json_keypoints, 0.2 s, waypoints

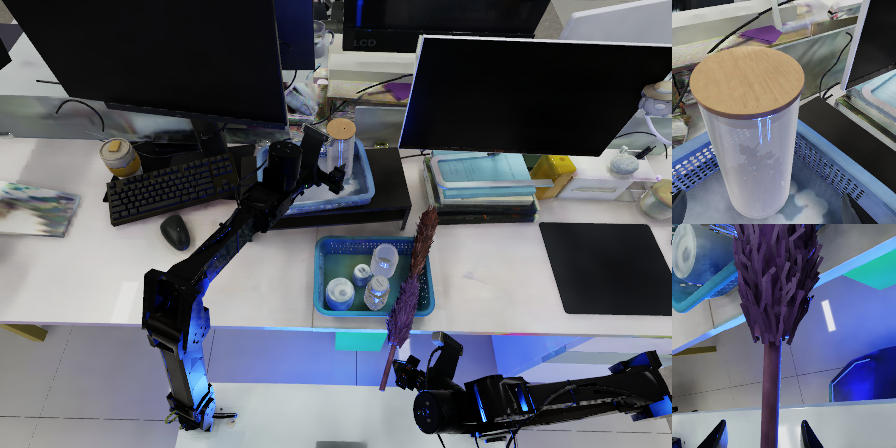R 85 -118 114, 53 45 -71, -22 -74 -64, 38. L 513 48 249, 77 -51 -37, -55 -83 1, 80. Camera -88 29 953, 52 0 -85, 2 -100 2
{"right": {"points": [21.1, -172.6, 199.2, 91.6, -96.7, 132.1, 78.6, -139.3, 95.1]}, "left": {"points": [420.3, 109.7, 293.3, 485.6, 6.4, 249.1, 540.7, 89.9, 248.5]}}

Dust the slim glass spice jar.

{"right": {"points": [22.9, -171.2, 196.8, 93.5, -95.4, 129.6, 80.5, -138.4, 92.6]}, "left": {"points": [385.3, 102.3, 289.0, 451.5, -1.0, 245.7, 506.3, 83.0, 245.2]}}
